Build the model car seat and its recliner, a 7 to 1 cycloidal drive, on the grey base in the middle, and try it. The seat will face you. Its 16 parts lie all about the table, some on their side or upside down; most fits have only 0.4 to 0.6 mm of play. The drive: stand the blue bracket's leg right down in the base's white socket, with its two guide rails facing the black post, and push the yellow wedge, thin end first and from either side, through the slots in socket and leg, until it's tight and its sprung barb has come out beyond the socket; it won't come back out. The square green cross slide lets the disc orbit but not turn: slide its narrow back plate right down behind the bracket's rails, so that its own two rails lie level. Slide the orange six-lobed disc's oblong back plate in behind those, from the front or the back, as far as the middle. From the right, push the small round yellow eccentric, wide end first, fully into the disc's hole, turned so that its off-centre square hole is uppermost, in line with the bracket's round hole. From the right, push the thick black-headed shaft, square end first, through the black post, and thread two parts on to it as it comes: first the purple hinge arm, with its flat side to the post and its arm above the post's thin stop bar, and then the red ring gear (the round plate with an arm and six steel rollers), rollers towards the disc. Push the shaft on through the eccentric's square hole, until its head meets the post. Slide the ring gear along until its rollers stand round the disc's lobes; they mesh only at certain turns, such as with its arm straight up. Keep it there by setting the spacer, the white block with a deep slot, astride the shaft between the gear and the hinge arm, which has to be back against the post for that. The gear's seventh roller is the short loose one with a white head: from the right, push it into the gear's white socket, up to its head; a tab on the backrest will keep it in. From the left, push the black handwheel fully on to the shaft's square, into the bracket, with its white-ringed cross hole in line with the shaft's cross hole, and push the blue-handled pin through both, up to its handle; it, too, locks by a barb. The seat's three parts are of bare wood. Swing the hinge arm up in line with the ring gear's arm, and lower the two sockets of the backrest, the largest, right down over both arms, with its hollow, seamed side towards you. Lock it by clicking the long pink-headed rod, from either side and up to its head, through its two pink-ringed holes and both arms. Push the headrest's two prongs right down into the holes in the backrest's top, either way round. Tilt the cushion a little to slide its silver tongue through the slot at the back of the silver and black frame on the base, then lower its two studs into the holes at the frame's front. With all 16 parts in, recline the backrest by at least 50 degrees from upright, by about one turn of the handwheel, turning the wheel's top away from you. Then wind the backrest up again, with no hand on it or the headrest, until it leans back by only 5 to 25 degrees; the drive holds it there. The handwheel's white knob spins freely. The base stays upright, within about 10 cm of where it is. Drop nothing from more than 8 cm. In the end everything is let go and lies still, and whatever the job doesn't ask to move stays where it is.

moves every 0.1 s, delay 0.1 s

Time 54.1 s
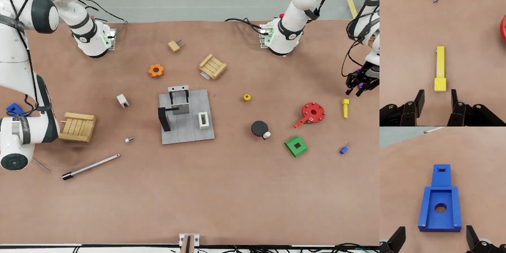C570 R303725328444563553569500573088e370609385 L692721370492591459402501520044e646569436

R499503504
R499502504
R500501504
R500501504
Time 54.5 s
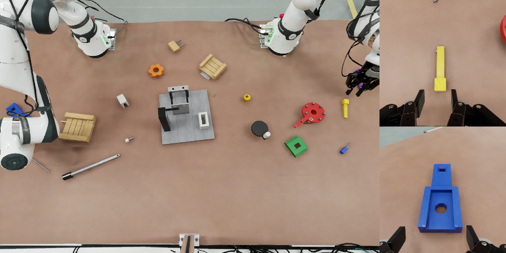C570 R302725328444563553569500572088e370609385 L692721370492591459402501520044e646569436

R500501504
R500501503
R500501503
hold
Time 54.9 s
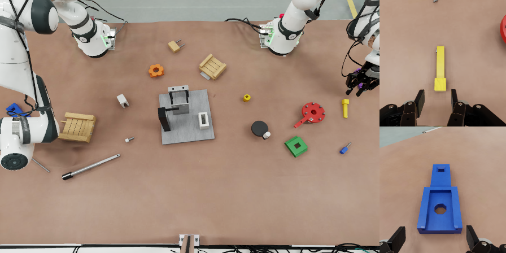C570 R302726329444563554570501572088e370609385 L692721370492591459402501520044e646569436

hold
R501498500
R501497500
R500497500
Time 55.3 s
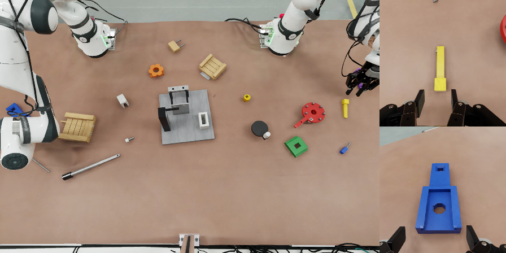C570 R302726329445564554570500571088e370609385 L692721370492591459402501520044e646569436

R500497500
R500497500
R499496502
R498496504501500500500
R497497505
R497498505
R497499504
R498499504
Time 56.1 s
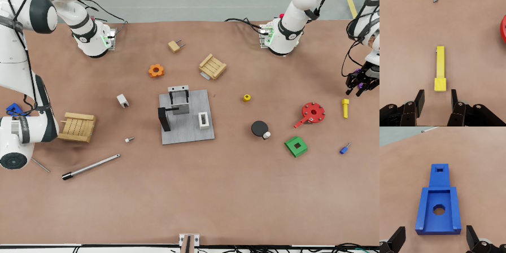C570 R302726330445564554570500571088e369609385 L692721370492591459402501520044e646569436

R498499503
R499499502
R499498502
R499498501
R499498501
R499498501
R499498501
R499499501
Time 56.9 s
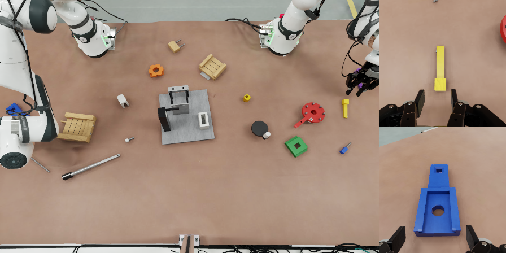C570 R302726330445564554571500571088e369609385 L692721370492591459402501520044e646569436

hold
hold
R498502501
R497504501
